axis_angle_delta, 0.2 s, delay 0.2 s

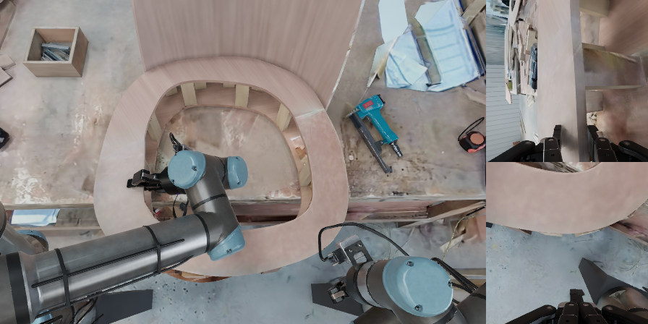R 64 -262 241, -1 0 -100, 40 -91 0, 0. L 327 246 164, 6 88 -48, -5 -47 -88, 32. Camera 80 -16 999, 34 -3 -94, -3 -100 2

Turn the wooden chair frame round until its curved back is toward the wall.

right position: 0.0 0.0 0.0
left position: -3.1 -2.1 0.4; rotation: 0.07 0.06 1.00 3.7; gripper: 0.0
